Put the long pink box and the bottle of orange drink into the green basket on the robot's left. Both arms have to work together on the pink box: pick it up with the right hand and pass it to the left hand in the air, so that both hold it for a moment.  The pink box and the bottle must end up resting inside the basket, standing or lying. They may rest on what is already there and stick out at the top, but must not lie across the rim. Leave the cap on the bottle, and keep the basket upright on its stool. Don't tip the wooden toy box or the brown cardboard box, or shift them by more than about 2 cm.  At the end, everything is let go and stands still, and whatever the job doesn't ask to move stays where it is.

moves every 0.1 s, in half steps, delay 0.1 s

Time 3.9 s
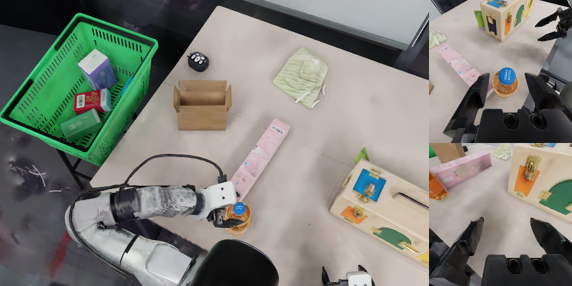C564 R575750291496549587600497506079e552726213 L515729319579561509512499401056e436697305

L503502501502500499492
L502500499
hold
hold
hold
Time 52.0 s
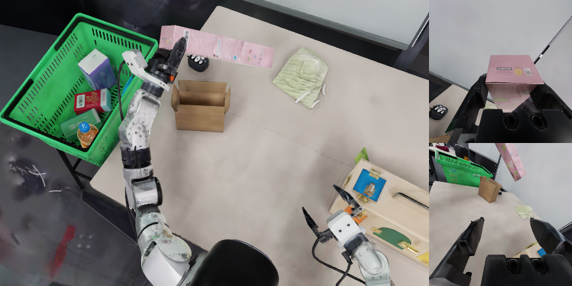C564 R558720325453518586578463550078e582708238 L477673401540465585559439447056e459713324

L420478518501456518490
L428488516498456524490
L432492514497456527490
L432492509495456528490
L431490505495456528490
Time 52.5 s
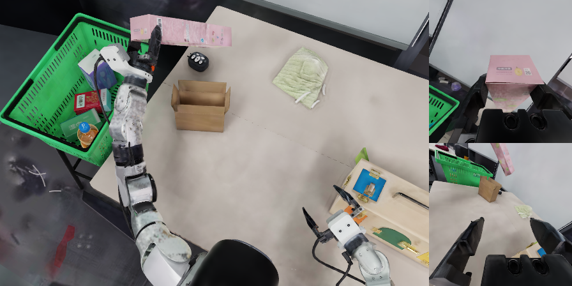C564 R558720324453519586578463550078e582708238 L462671405518470594580448469056e456709324

L430486499495456528490
L428484495497456527490
L426480487497456527490
L426480483495456528490
L426482480494456529490
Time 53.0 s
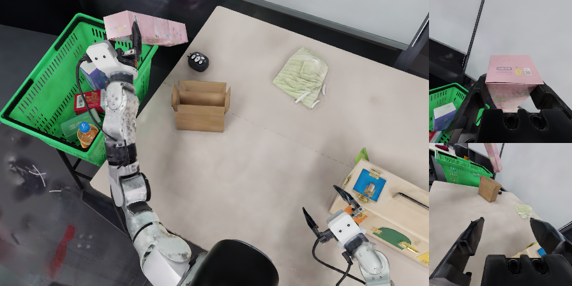C564 R558720324453519586578463550078e582708238 L448669405494476597593463497056e453706323

L429482481494458529490
L430496483488462528490
L428506484483464526490
L430526487473468520490
L431538489466472517490
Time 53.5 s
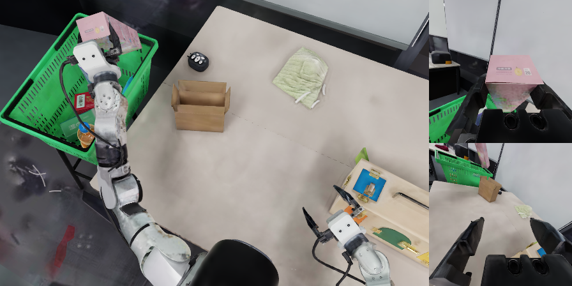C564 R558720324453519586578463550078e582708238 L434669402473482595595481523056e449702320

L438554492461478513490
L439564494460480511490
L451576498463484508490
L456580500466486506490
L470576504475488505490
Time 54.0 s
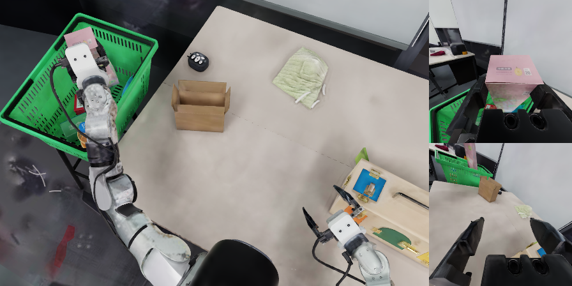C564 R558720325453519586578463550078e582708238 L424682402463506593593495538056e447699319

L477572504481490504490
L483552503488492503490
L482534501493492504490
L484526500496492505490
L487526501496494505490
